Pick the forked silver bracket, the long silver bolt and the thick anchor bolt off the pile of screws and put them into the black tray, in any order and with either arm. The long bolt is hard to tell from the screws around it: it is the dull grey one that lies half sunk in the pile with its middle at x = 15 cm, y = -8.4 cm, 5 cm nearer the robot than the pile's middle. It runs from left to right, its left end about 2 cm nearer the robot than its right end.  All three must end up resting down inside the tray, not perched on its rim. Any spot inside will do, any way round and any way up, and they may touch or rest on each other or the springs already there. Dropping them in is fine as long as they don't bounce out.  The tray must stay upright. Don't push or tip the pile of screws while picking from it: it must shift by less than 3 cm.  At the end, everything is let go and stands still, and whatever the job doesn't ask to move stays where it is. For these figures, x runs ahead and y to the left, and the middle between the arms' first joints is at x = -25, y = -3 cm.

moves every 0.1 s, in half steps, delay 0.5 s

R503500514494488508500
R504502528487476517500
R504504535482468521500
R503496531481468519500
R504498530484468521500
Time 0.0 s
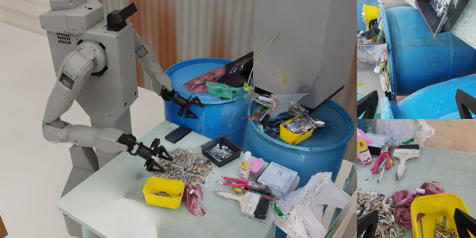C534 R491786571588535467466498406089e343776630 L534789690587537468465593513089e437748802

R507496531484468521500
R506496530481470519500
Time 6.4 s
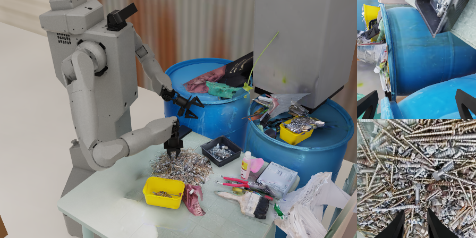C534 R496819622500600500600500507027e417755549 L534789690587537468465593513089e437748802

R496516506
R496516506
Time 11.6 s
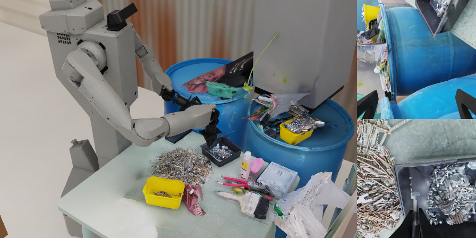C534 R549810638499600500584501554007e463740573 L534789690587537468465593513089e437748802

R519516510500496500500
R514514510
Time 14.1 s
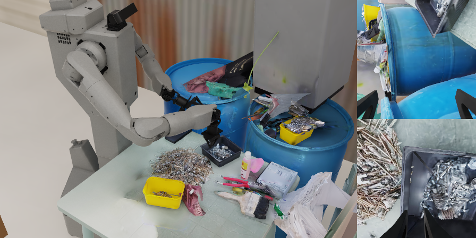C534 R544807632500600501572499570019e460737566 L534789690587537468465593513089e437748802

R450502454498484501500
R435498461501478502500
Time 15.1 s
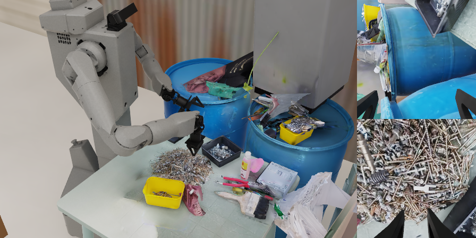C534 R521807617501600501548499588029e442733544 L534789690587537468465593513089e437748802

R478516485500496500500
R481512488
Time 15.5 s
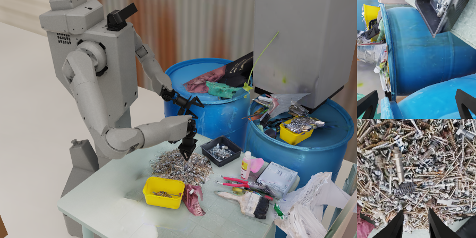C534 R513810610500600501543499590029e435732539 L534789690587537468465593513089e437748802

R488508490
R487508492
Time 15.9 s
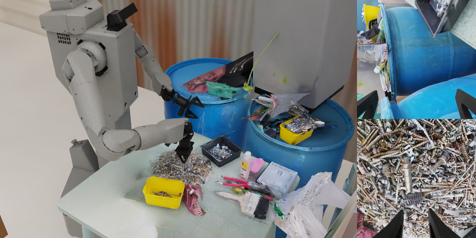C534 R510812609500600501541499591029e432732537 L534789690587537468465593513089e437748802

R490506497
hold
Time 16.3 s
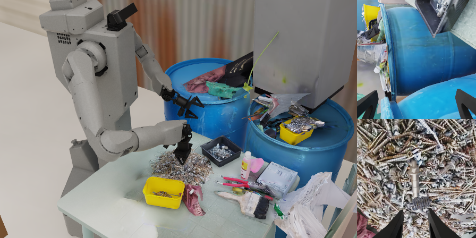C534 R508814607500600501539499592029e430733536 L534789690587537468465593513089e437748802

hold
hold
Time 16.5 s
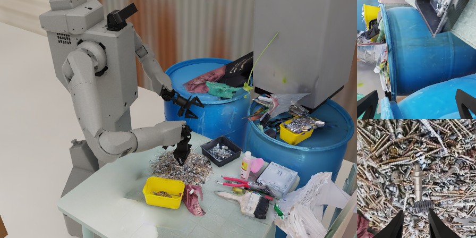C534 R507815607500600501539499592029e429733536 L534789690587537468465593513089e437748802

hold
hold
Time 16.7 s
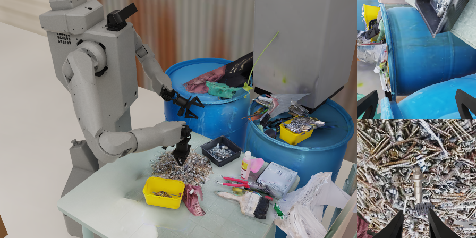C534 R506815607500600501539499592029e429733536 L534789690587537468465593513089e437748802

R497504503
R493508505500498500500
R493508505
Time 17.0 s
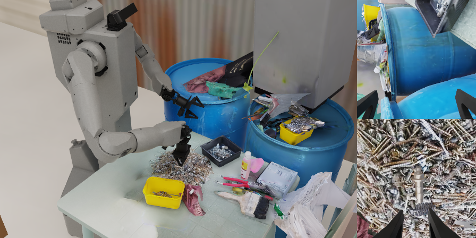C534 R506815607500600501539500592029e428733536 L534789690587537468465593513089e437748802

R494510506502498499500
R490514508503496501500
R490514508
R491512505
R492512507500498500500
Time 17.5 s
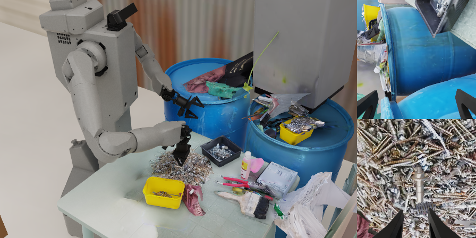C534 R506815607500600500539500592029e428733536 L534789690587537468465593513089e437748802

R492510507
R494514506
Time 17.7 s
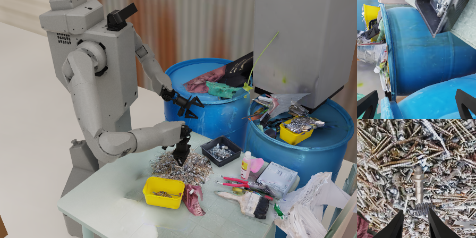C534 R505816607500600501537499593029e428734536 L534789690587537468465593513089e437748802

R498516505e492516507
R499516504e492516507
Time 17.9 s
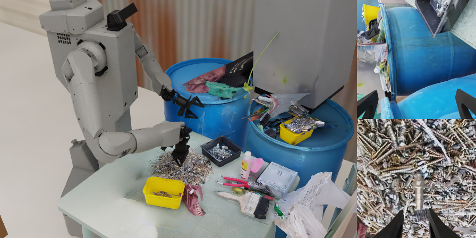C534 R505817608500600501537499593029e428734536 L534789690587537468465593513089e437748802

R494520506
R499518504
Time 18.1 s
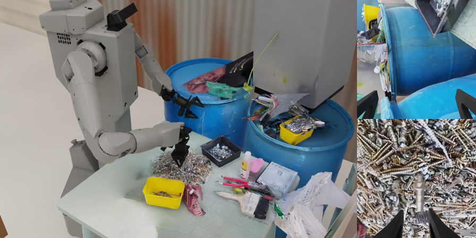C534 R504818607500600500536500593029e428734536 L534789690587537468465593513089e437748802

R501514504
R499516504
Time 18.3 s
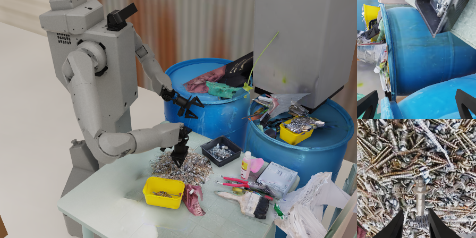C534 R504819608500600500536500593029e427735537 L534789690587537468465593513089e437748802

R498518505
R498518505
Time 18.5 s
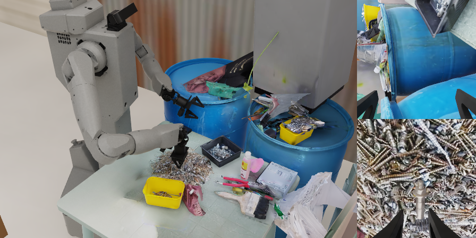C534 R503820608500600500536500593029e426736537 L534789690587537468465593513089e437748802

R498516505
R498516507
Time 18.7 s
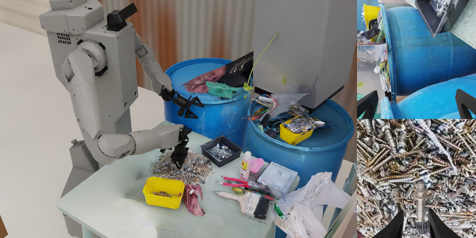C534 R504821608500600500536500593029e426737538 L534789690587537468465593513089e437748802

R499518504
R500500500
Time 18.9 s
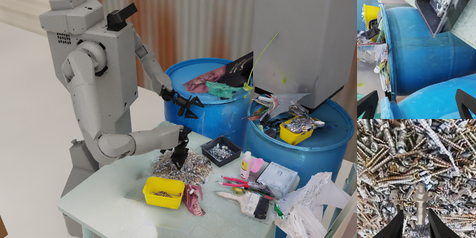C534 R504823608500600500536500593029e426737538 L534789690587537468465593513089e437748802

hold
hold
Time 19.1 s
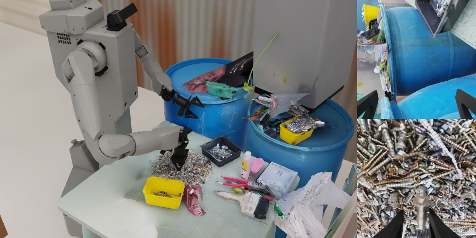C534 R504824608500600500536500593029e426738538 L534789690587537468465593513089e437748802

R501502504
R499504504500500500478
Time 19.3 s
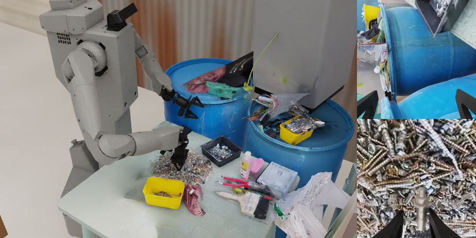C534 R504824608499600500535500594030e427738538 L534789690587537468465593513089e437748802

R501502504500500500478
R501502504500500500489
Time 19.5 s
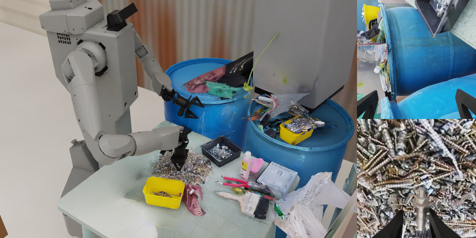C534 R504824608499600500535500594030e427738538 L534789690587537468465593513089e437748802

R499502504
hold
hold
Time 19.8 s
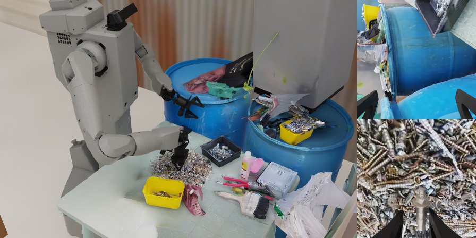C534 R504824607499600500535500594020e427738538 L534789690587537468465593513089e437748802

hold
R498480501500500500505
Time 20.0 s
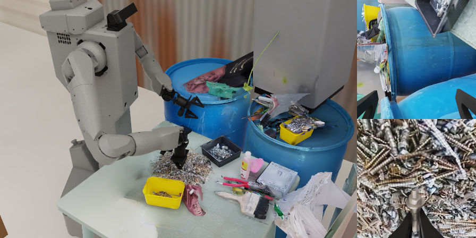C534 R504824607500600500536500593012e426738538 L534789690587537468465593513089e437748802

R498458501
R506434500
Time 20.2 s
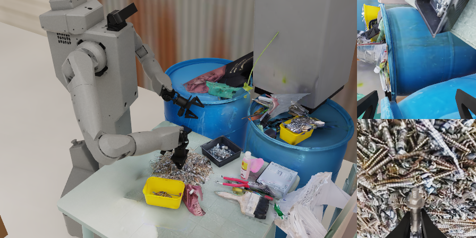C534 R504824607500600500536500593012e427738538 L534789690587537468465593513089e437748802

R519418500
R523440494
R516470492
R504492492
R494502494
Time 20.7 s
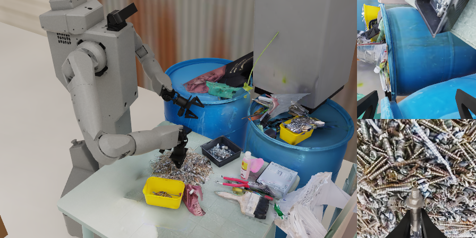C534 R501820610497600501535500594012e427736538 L534789690587537468465593513089e437748802

R498498494
R501496496
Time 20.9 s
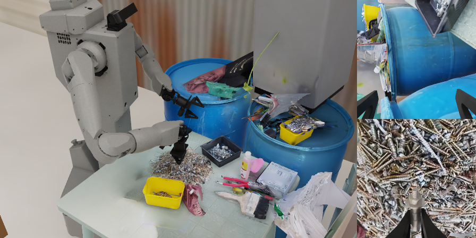C534 R505812610499600501535499594012e428735537 L534789690587537468465593513089e437748802

R501498496
hold
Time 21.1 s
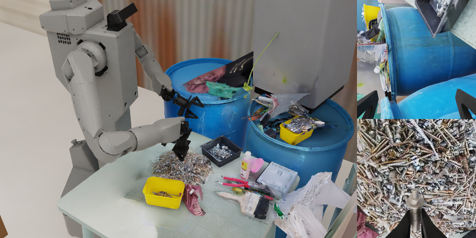C534 R506811610500600501535499594012e429734536 L534789690587537468465593513089e437748802

hold
hold
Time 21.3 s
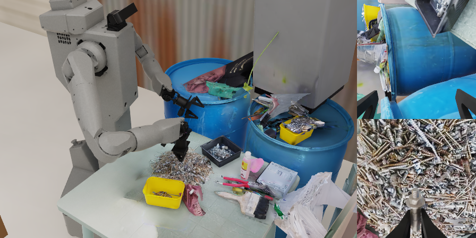C534 R505812609500600501535500594012e428734536 L534789690587537468465593513089e437748802

hold
R524488515500502500500
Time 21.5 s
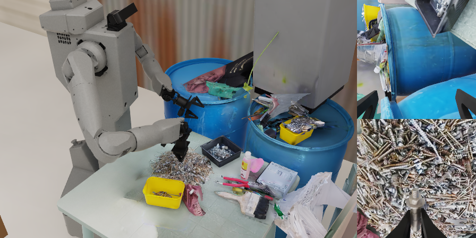C534 R505812609500600500535500594012e428734536 L534789690587537468465593513089e437748802

R548478527500506500500
R561472540502508499500
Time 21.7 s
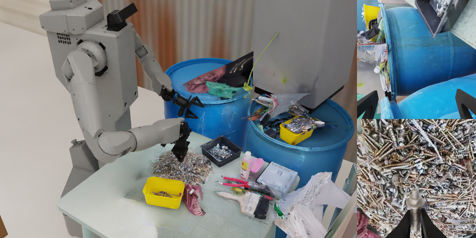C534 R505812609500600500535500594012e428734536 L534789690587537468465593513089e437748802

R571472551503506497500
R572482547501506497500
R567492544499506498500
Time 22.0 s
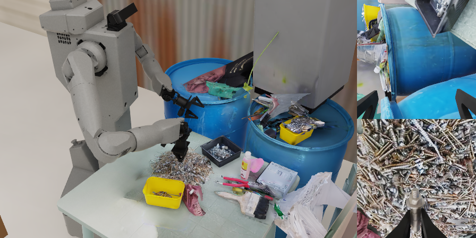C534 R505812609499600500536501593012e429734537 L534789690587537468465593513089e437748802

R567494544499506498500
R567496546502508499500
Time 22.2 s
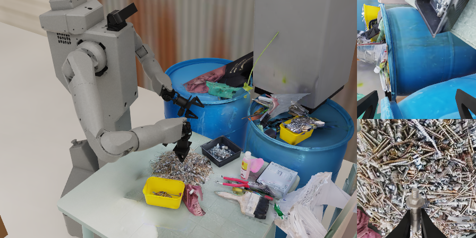C534 R510810611498600500540501592012e433734539 L534789690587537468465593513089e437748802

R565496545502508499500
R567492546499506498500
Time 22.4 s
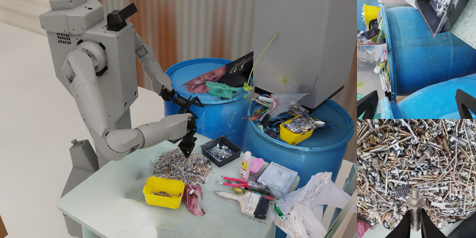C534 R517807616499600501541500591012e439735543 L534789690587537468465593513089e437748802

R569492545499506498500
R568494548502506499500
